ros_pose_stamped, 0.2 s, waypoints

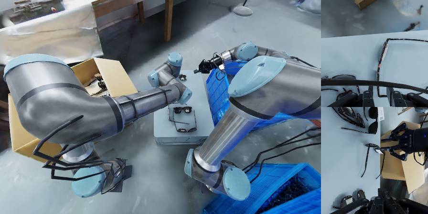R 651 -236 545, -3 83 -56, -3 56 83, 0. L 520 -55 452, 1 1 -100, 100 -6 1, 28. Camera 72 6 1129, 45 1 -89, 1 -100 0
right_pose: {position: {x: 0.6509, y: -0.2359, z: 0.5447}, orientation: {x: 0.022, y: -0.883, z: -0.469, w: 0.006}}
right_gripper: {position: 0.0004}
left_pose: {position: {x: 0.5199, y: -0.0550, z: 0.4518}, orientation: {x: 0.726, y: 0.687, z: 0.005, w: 0.001}}
left_gripper: {position: 0.0276}

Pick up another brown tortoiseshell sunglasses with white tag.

right_pose: {position: {x: 0.6508, y: -0.2359, z: 0.5445}, orientation: {x: 0.022, y: -0.883, z: -0.469, w: 0.006}}
right_gripper: {position: 0.0000}
left_pose: {position: {x: 0.5180, y: -0.0548, z: 0.4506}, orientation: {x: 0.719, y: 0.695, z: 0.003, w: 0.003}}
left_gripper: {position: 0.0281}
